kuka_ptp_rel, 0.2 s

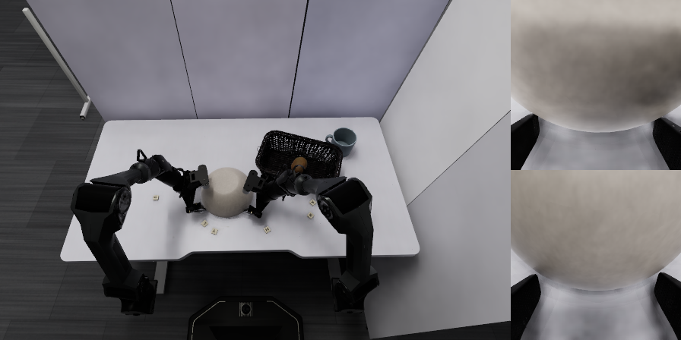R joints 34 114 -56 64 23 -99, 314 -25 23, 19 53 -82, 95 -33 0, 100. L joints -8 109 -58 -36 41 100, 325 161 20, 8 -39 -92, -98 -21 1, 100. Camera -142 -29 946, 53 -1 -85, -1 -100 0

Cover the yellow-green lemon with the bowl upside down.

R: PTP_REL {A1 -0.21, A2 0.38, A3 0.47, A4 0.88, A5 -0.57, A6 -1.16}
R: GRIP(99.7)
L: PTP_REL {A1 0.31, A2 0.29, A3 0.26, A4 0.03, A5 -0.84, A6 0.35}
